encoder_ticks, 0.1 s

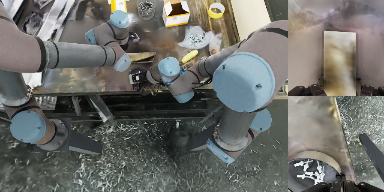R joints 129 -72 140 -184 -74 -28, 241 23 26, 15 48 -87, -95 31 0, 4. L joints 35 -68 114 -132 -87 35, 412 101 12, 0 8 -100, 100 0 0, 62. Camera -162 -14 951, 34 0 -94, -4 -100 -2
3518,1234,3639,-43,1203,1725,4,2442,1280,3344,545,1058,2445,62

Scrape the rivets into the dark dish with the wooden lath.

3517,1242,3640,-50,1203,1724,0,2442,1279,3345,546,1059,2445,21
